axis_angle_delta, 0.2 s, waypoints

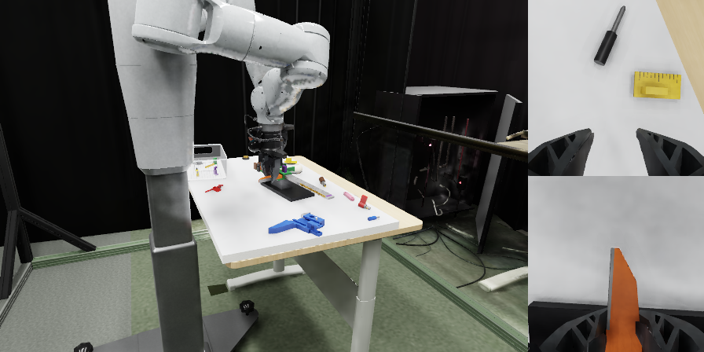R 321 102 64, 1 1 -100, -26 96 1, 23. L 461 389 78, 20 17 -97, 91 -40 12, 32. Camera -75 -883 422, 33 89 -32, 94 -35 0

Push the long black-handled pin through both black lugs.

right position: 0.0 0.0 0.0; gripper: 0.0
left position: 0.1 3.4 -1.1; rotation: 0.50 -0.04 -0.87 15.4; gripper: 3.1
